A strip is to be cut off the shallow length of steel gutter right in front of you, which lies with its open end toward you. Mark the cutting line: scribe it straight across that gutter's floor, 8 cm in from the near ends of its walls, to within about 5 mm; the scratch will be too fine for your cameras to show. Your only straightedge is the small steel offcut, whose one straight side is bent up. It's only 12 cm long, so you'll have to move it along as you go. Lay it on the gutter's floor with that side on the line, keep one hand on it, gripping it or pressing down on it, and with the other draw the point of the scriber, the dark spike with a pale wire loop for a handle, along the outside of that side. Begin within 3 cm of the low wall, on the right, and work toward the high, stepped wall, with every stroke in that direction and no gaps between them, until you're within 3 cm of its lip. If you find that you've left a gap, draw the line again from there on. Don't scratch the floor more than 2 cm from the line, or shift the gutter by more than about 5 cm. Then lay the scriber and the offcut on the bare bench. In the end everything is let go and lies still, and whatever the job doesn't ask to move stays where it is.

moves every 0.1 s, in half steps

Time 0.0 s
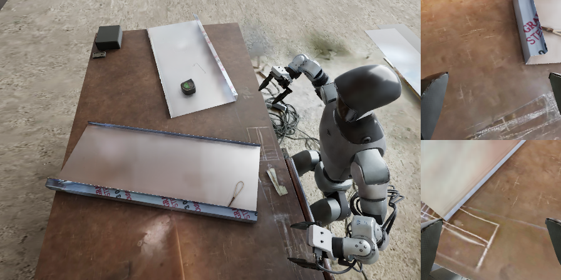C555 R555682430430559460452503588082e617678437 L554686292423559526528494596082e615684295

R493506492502496497500 L498504506496504499500
R488512486505492494500 L496506515492510497500
R474528465509480485491 L492516534481522495500
R463540449515472477491 L487522550472532491500
R456558426520458470485e426460537 L482530567461544488492e493478482
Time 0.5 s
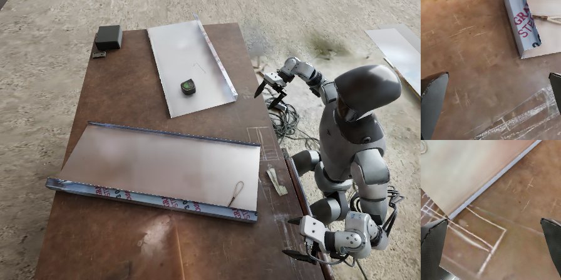C555 R549686423441568456441501580071e610675440 L552689298429565528540504592080e613683294

R459572413523452467489e410456529 L479536577455552486492e482466474
R474578396520442470485 L477540589454558485491
R486578393519438475490 L476544590457558484495
R503578394519434479486 L475546585455558483493
R514576397518432483490 L479552580457558480495
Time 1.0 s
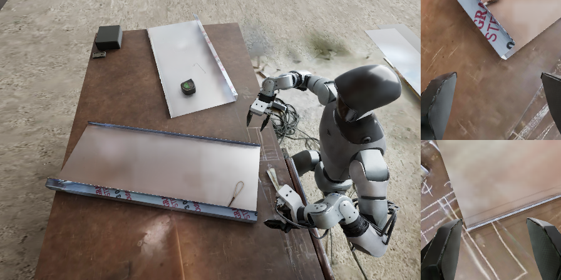C555 R543700400476582448411504546048e590670442 L545696316448580528575527561067e602675290

R527572399515430491487 L480554575456558479492
R533568402514430495491 L478558571458558476494
R540560402508432499488 L477560566458558476491
R542554406506434502492 L476564557457558474494
R542546422505440504492 L468562551457560477491
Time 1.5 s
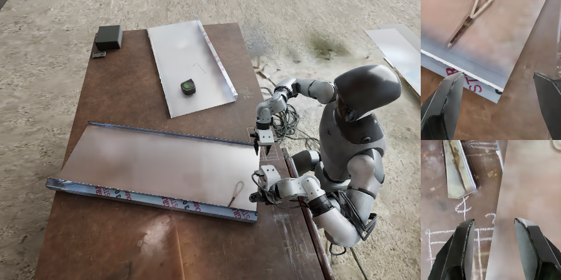C555 R551713378505585448400504497029e577672434 L539705333472594521596526512055e581666294

R538536431502446507495 L460556545459562478493
R529526446502458507494 L452550536462562481490
R523520454501464506500 L444542530465560483493
R512512469501476506500 L441532521471554485491
R505506476501482506500 L439524514478550486494
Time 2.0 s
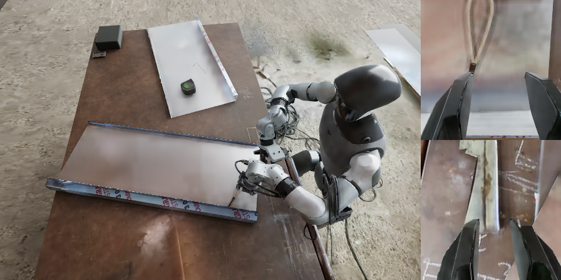C555 R557719367518586452405503470023e572675427 L529715342493600506593508464040e566664309

R500498487501492506500 L446516504483540489493
R496494492499496504500 L452508503488534493500
R492492497 L463500499491522495500
R492492494 L471496498494516498500
R492492494 L481492495496508502500
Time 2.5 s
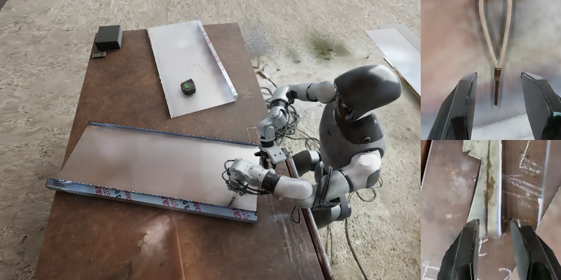C555 R558720367518587453405503468023e571676427 L522719343502600500584499446035e562663319

R491492495 L486488499e494482508
R494492495 L489486501e495482504
R494492495 L492488504
R492492494 L494490505
R492492494 L492486507
